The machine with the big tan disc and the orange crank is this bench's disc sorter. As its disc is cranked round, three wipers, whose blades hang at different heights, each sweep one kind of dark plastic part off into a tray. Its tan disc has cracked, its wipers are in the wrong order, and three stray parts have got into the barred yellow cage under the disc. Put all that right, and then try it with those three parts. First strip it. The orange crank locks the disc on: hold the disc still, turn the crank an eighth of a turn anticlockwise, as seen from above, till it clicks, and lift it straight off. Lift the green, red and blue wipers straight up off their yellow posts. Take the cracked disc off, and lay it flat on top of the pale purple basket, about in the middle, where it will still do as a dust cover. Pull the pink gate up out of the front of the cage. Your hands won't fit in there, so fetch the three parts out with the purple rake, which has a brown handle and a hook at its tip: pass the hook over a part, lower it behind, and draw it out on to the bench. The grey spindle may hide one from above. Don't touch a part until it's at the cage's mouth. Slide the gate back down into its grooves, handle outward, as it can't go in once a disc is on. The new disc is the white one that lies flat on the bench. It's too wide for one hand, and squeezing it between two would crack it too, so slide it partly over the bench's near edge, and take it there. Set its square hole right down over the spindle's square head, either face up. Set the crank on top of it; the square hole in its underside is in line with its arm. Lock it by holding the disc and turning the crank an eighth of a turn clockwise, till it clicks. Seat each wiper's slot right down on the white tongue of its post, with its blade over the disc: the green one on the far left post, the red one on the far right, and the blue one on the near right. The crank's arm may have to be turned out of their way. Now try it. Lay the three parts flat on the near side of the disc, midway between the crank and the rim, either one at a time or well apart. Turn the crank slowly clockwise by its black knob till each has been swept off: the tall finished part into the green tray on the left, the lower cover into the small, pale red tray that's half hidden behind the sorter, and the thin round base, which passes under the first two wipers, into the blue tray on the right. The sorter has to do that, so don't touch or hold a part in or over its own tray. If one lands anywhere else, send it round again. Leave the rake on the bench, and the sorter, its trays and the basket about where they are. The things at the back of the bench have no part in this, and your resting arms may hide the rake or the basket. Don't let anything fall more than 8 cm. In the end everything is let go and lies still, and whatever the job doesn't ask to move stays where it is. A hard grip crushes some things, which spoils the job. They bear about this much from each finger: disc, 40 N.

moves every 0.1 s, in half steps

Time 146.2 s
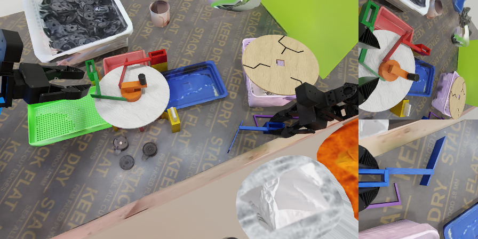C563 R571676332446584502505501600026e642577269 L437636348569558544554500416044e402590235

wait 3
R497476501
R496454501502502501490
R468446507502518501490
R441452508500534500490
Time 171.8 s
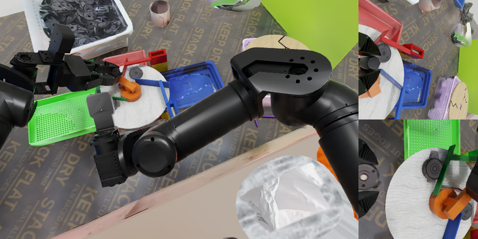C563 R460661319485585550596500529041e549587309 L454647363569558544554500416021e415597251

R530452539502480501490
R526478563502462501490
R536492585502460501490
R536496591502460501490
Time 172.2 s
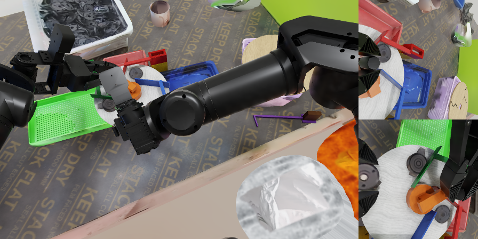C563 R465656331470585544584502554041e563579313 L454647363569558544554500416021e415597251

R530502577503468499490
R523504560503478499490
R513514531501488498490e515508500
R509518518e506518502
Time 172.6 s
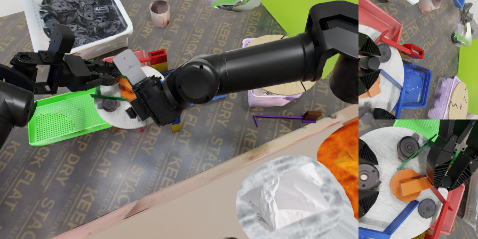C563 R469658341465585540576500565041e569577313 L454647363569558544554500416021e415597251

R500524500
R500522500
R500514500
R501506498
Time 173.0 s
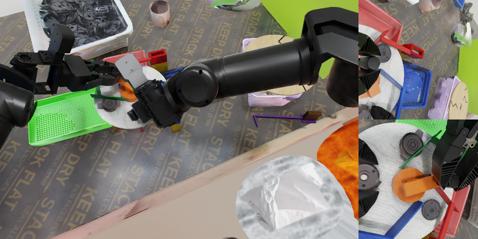C563 R469661342465585540576501565041e569579313 L454647363569558544554500416021e415597251

hold
hold
R498502499500498500517
R498502499500498500517
R500476500502498501515
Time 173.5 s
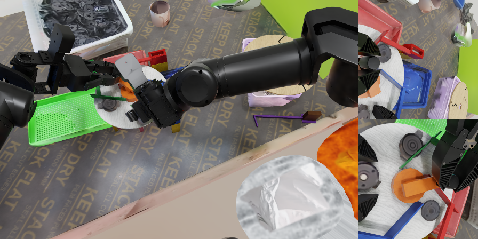C563 R469661341465585539575500566053e570578313 L454647363569558544554500416021e415597251

R501452498500500500507
R515442507500498500500
R534448513500494500500
R571458521499488497500 L505500506
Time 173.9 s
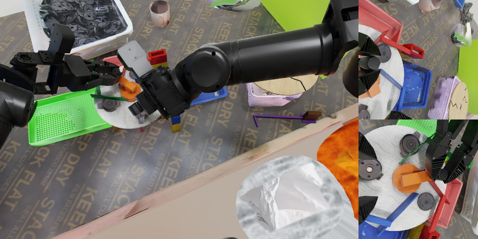C563 R475651343464586538573500569057e576573313 L455647363569558544554500416021e416597251

R595462526497484497500 L508500509
R611466533497486495500e595492486 L512500510
R614466532495484494500e590498480 L512500510
R610464529495484496500 L513500511
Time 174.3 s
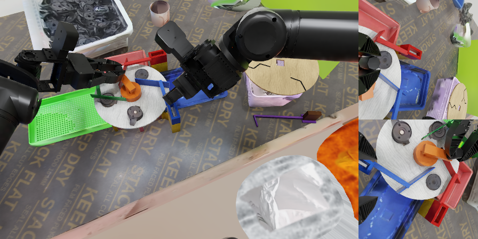C563 R498645348464588530563500577057e594570309 L456647365569557545554500416021e417597253

R612460536497486495500 L514500509
R609462533497486495500 L515500507
R609462535497486497500 L515500507
R586468527497488497500e547506479 L515500505
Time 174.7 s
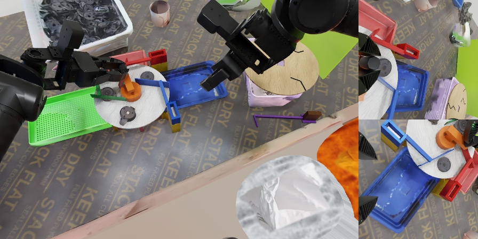C563 R520639354464590523554500584057e607567304 L459647367569557545554500416021e419597254

R565474521499494497500e532508485 L517500505
R527488507 L518500504
R510496503 L520500502
L519500500
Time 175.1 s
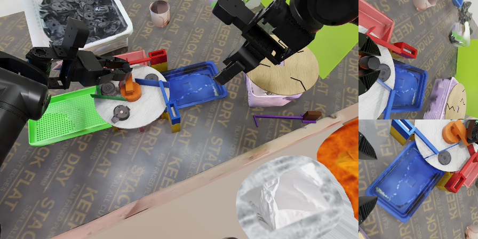C563 R526637356464591522552500585057e610568302 L462647367568558545555500416021e420597255

L521500500
L521500498
L522500497
L523500495
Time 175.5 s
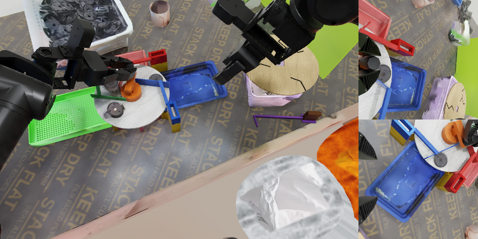C563 R526636356464591522552500585057e610568302 L464647367568558545555501416021e420597255

L521500492
L522500490
L523500488
L523500488
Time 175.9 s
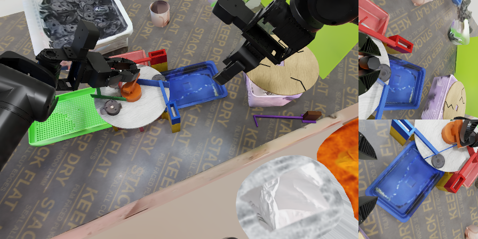C563 R526636356464591522552500585057e610568302 L467647366568558546555501417021e418597254

L523500488
L521500486
Re501488496 L519500485
Re501488496 L520500483
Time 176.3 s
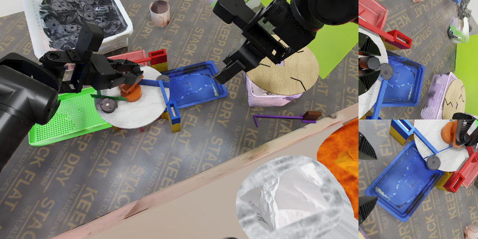C563 R526636356464591522552500585057e611567302 L470646364568558546555501417021e417597252

L518500483
L516500482
L514502481
L512502483
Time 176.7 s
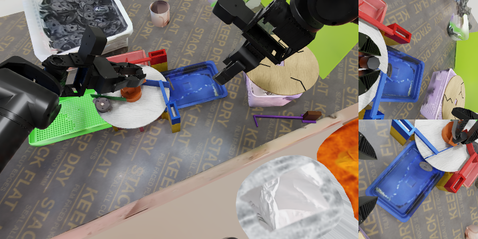C563 R526636356464591522552500585057e610567302 L472646362568558545555501416021e415597250

L510500482
L508502482
L508502482
L505502483
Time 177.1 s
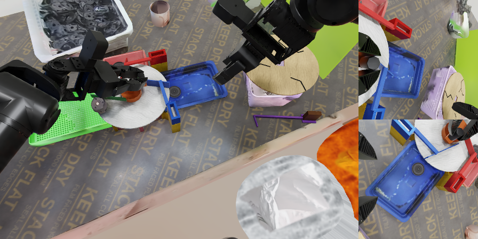C563 R526636356464591522552500585057e610566302 L473646359568558545555501416021e413597248

L504502482
L502500482
L502500482
L499502483
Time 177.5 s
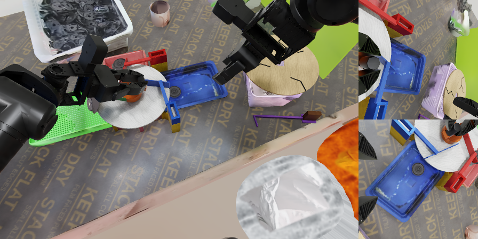C563 R526636356464591522552500585057e610566302 L473646356568558545554500416021e411597246

L497500482
L497500484
L494500486e492510487
L494500486e492512487
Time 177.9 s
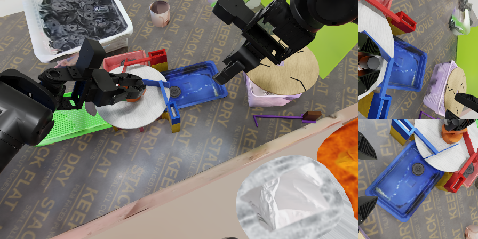C563 R526636356464591522552500585057e610566302 L472646352568558545554500416021e409598243

L494500486
L496500492
hold
hold
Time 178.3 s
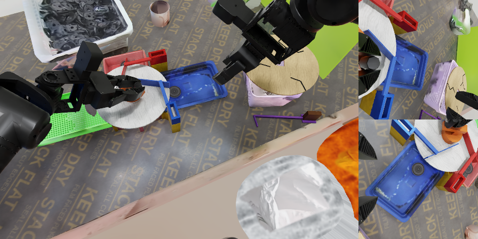C563 R526636356464591522552500585057e610566302 L471646351569558545554500416021e408598242

hold
L500500500500500500524
L500500500500500500524
L485484489498500499521
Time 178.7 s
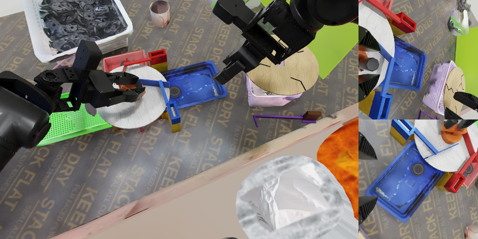C563 R526636356464591522552500585057e610566302 L471645351569557545555500416039e407597241

L470470476497500501509
L438462472496500505500
L415468469493500510500
L390476471491498514500
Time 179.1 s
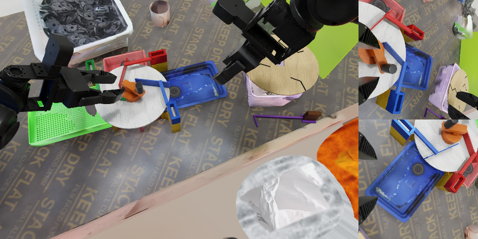C563 R526636356464591522552500585057e610566302 L456638346565562543555500416044e402592235

L384476467489498515500
L376480469488496517500
L377476469489496515500
L403484475490496512500e490488484
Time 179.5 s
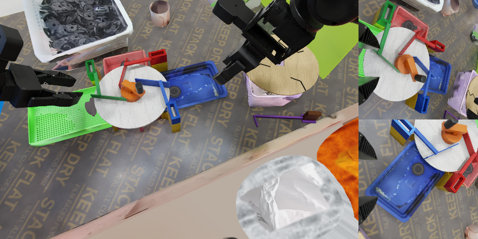C563 R526636356464591522552500585057e610566302 L431633339557572539556501417044e399585230

L426490481493496508500e495496490
L470498490
L489502496
L503504497
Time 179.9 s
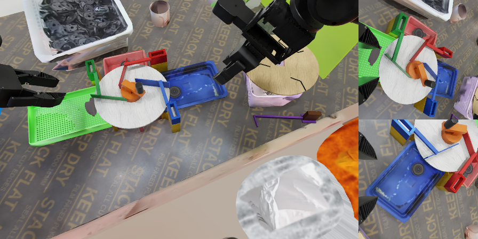C563 R526636356464591522552500585057e610566302 L424631338555574539557501418044e398585229

L503504497
L503506497
L503506497
L503506497
L503504499
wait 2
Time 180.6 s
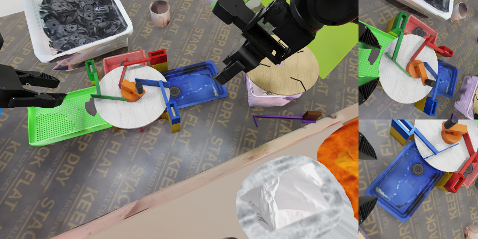C563 R526636356464591522552500585057e611566302 L425632337555574538557500418044e398585229

hold
hold
R525502502500498500488
R551504506500498500488
R591508510500500500490
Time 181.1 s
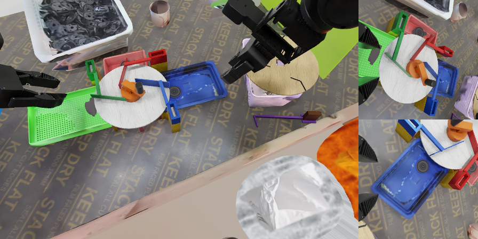C563 R534637357463591521551500586048e616568299 L425632337555574538557500418044e398585229

R612510510499498502500
R625512510500498500500
R621512509502498501500
R621512509502498501500
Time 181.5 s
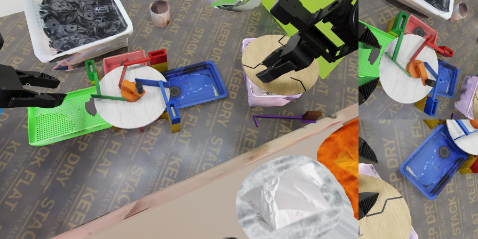C563 R559639359462590521548500588045e630573287 L425632337555574538557500418044e398585229

R623512508500498500500
R621512509499498502500
R623514510499498502500
R627516511
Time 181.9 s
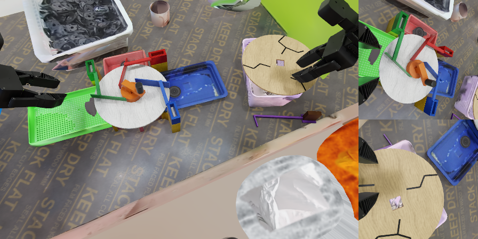C563 R584641362461590520545500589045e639579275 L425632337555574538557500418044e398585229

R627514511500500500500
R618518510
R612522510499500502500
R573538507
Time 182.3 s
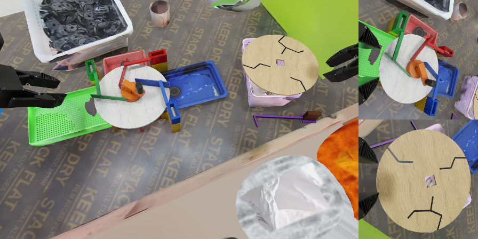C563 R606644364460589520543500590045e642582269 L425632337555574538557500418044e398585229

R545556504e501496498
R515562499e498494508
R506564500
R493540502
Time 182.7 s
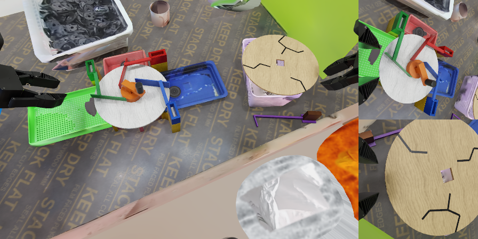C563 R609655365460589520544500590045e642582269 L425632337555574538557500418044e398585229

R489516503
R483502507
R481502507
R481500507
